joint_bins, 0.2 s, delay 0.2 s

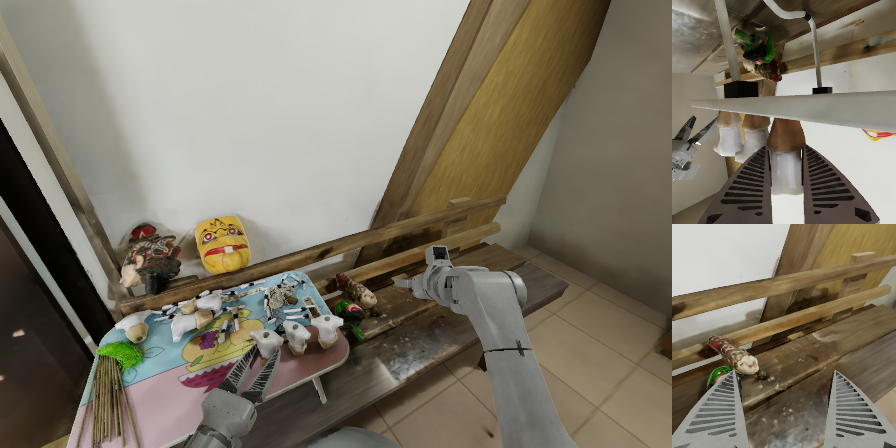R joints -65 1 0 -114 0 -69 -1, 508 -227 65, 76 0 -65, -1 -100 -1, 119. L joints 68 60 80 -88 160 60 -49, 278 185 64, 95 -32 1, 32 95 1, 43. Base. Camera -120 23 640, 86 0 -50, 0 -100 0

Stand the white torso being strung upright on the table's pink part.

128 128 128 128 128 128 128 252 127 124 131 134 121 135 134 83 128 128 128
